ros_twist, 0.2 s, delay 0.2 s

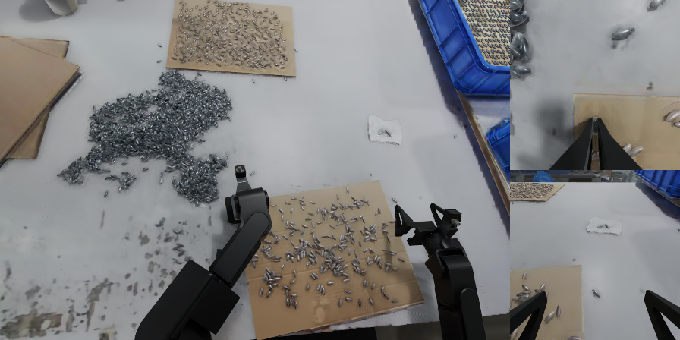R 444 -234 92, 94 0 -35, 0 -100 1, 99. L 482 220 19, 17 3 -99, 14 -99 0, 5. Camera 259 284 820, 39 -12 -91, -8 -99 10

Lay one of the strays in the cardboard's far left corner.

right_twist: {linear: {x: 0.000, y: 0.000, z: 0.000}, angular: {x: 0.00, y: 0.00, z: 0.00}}
right_gripper: {position: 0.099}
left_twist: {linear: {x: -0.003, y: -0.002, z: -0.014}, angular: {x: -0.04, y: 0.00, z: 0.02}}
left_gripper: {position: 0.000}
